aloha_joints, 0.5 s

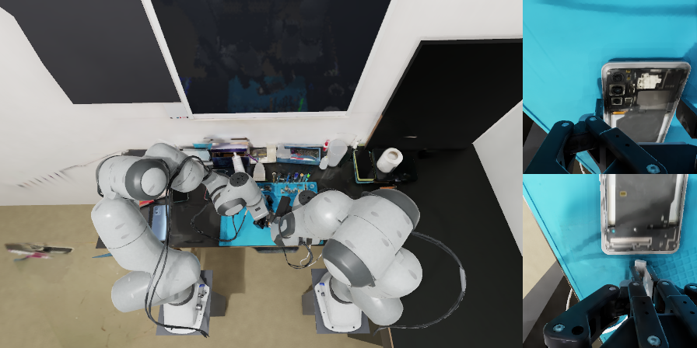R joints -62 -5 105 -172 41 172 114, 249 -158 16, 0 1 -100, 93 -36 0, 10. L joints -157 -34 129 -149 41 170 49, 295 -33 11, -12 -32 -94, 93 -37 0, 73. Camera -93 -15 1203, 46 1 -89, -1 -100 -2
[-2.743, -0.596, 2.243, -2.602, 0.711, 2.974, 0.857, 0.84, -1.086, -0.085, 1.829, -3.003, 0.711, 2.998, 1.996, 0.11]

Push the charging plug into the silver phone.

[-2.742, -0.597, 2.242, -2.601, 0.713, 2.973, 0.856, 0.39, -1.120, -0.126, 1.910, -2.965, 0.802, 2.960, 1.956, 0.00]
